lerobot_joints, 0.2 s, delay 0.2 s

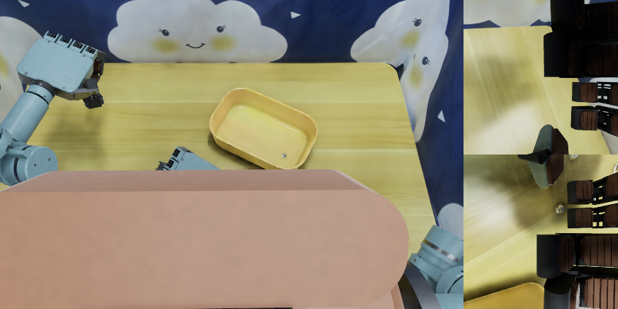R joints 126 -97 -150 -61 -11 -3 11, 334 89 19, 29 -13 -95, -81 -55 -18, 19, tips -71 -79 102, -72 -106 108, -50 -118 107, -14 -82 62, 5 -92 52. L joints -31 106 -117 120 -13 -88 31, 508 274 167, 2 15 -99, 100 9 4, 21, tips -72 82 101, -70 109 105, -48 122 106, -12 82 60, 8 91 52. Camera 8 -14 846, 44 -2 -90, -1 -100 1
{"right_j1.pos": 125.9, "right_j2.pos": -96.8, "right_j3.pos": -149.7, "right_j4.pos": -60.8, "right_j5.pos": -10.9, "right_j6.pos": -2.5, "right_j7.pos": 11.4, "right_grip.pos": 13, "right_thumb_x.pos": -71.0, "right_thumb_y.pos": -78.8, "right_thumb_z.pos": 102.3, "right_index_x.pos": -71.7, "right_index_y.pos": -105.7, "right_index_z.pos": 108.3, "right_middle_x.pos": -49.7, "right_middle_y.pos": -117.7, "right_middle_z.pos": 107.4, "right_ring_x.pos": -14.1, "right_ring_y.pos": -81.6, "right_ring_z.pos": 61.9, "right_little_x.pos": 5.3, "right_little_y.pos": -91.8, "right_little_z.pos": 51.8, "left_j1.pos": -31.3, "left_j2.pos": 105.8, "left_j3.pos": -117.0, "left_j4.pos": 120.5, "left_j5.pos": -13.2, "left_j6.pos": -87.6, "left_j7.pos": 30.6, "left_grip.pos": 14, "left_thumb_x.pos": -72.1, "left_thumb_y.pos": 82.0, "left_thumb_z.pos": 100.6, "left_index_x.pos": -70.0, "left_index_y.pos": 109.4, "left_index_z.pos": 105.4, "left_middle_x.pos": -48.1, "left_middle_y.pos": 122.3, "left_middle_z.pos": 106.0, "left_ring_x.pos": -12.1, "left_ring_y.pos": 81.8, "left_ring_z.pos": 59.6, "left_little_x.pos": 8.3, "left_little_y.pos": 91.3, "left_little_z.pos": 51.9}

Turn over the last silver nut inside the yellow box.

{"right_j1.pos": 133.4, "right_j2.pos": -93.6, "right_j3.pos": -154.3, "right_j4.pos": -76.6, "right_j5.pos": -2.1, "right_j6.pos": 13.9, "right_j7.pos": 12.1, "right_grip.pos": 15, "right_thumb_x.pos": -70.9, "right_thumb_y.pos": -79.4, "right_thumb_z.pos": 101.6, "right_index_x.pos": -71.7, "right_index_y.pos": -105.7, "right_index_z.pos": 108.3, "right_middle_x.pos": -49.7, "right_middle_y.pos": -117.7, "right_middle_z.pos": 107.4, "right_ring_x.pos": -14.1, "right_ring_y.pos": -81.8, "right_ring_z.pos": 62.5, "right_little_x.pos": 5.4, "right_little_y.pos": -91.8, "right_little_z.pos": 51.9, "left_j1.pos": -31.3, "left_j2.pos": 105.8, "left_j3.pos": -117.0, "left_j4.pos": 120.5, "left_j5.pos": -13.2, "left_j6.pos": -87.6, "left_j7.pos": 30.6, "left_grip.pos": 15, "left_thumb_x.pos": -72.3, "left_thumb_y.pos": 82.3, "left_thumb_z.pos": 100.3, "left_index_x.pos": -69.8, "left_index_y.pos": 108.9, "left_index_z.pos": 105.1, "left_middle_x.pos": -48.1, "left_middle_y.pos": 122.2, "left_middle_z.pos": 106.0, "left_ring_x.pos": -12.1, "left_ring_y.pos": 82.1, "left_ring_z.pos": 60.2, "left_little_x.pos": 8.3, "left_little_y.pos": 91.3, "left_little_z.pos": 52.1}
